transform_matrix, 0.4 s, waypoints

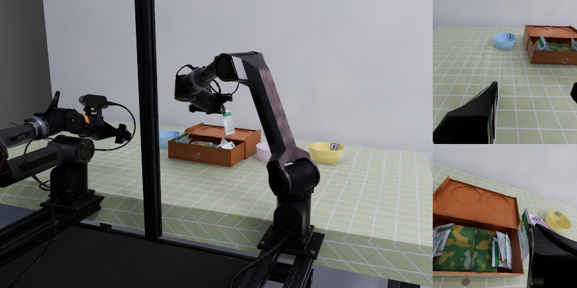R 404 43 183, 89 -18 -42, -4 -95 32, 1. L 169 293 130, 93 5 -37, 3 -100 -5, 100. Camera -841 -483 419, 89 39 -25, 40 -92 0
right matrix: 0.450 -0.036 0.892 0.404 0.272 -0.946 -0.175 0.043 0.851 0.322 -0.416 0.183; gripper: 0.001
left matrix: 0.369 0.030 0.929 0.169 -0.032 -0.998 0.045 0.293 0.929 -0.047 -0.368 0.130; gripper: 0.100

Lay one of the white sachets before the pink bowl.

right matrix: 0.439 0.191 0.878 0.394 0.597 -0.792 -0.126 0.010 0.672 0.579 -0.462 0.181; gripper: 0.000
